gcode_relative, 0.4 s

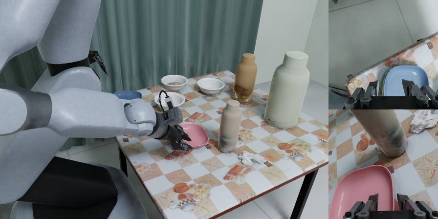R 322 -210 32, 71 16 -68, -23 -87 -44, 33. L 169 305 127, 47 -3 -88, 82 -36 45, 40. Camera -108 -840 620, 40 76 -51, 89 -46 0

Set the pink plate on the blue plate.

T1 G91 G1 X4.7 Y1.2 Z-3.7 A-0.1 B-0.2 C-0.2 S0.0
T2 G91 G1 X0.3 Y-0.8 Z-1.1 A-0.1 B0.1 C0.0 S40.7
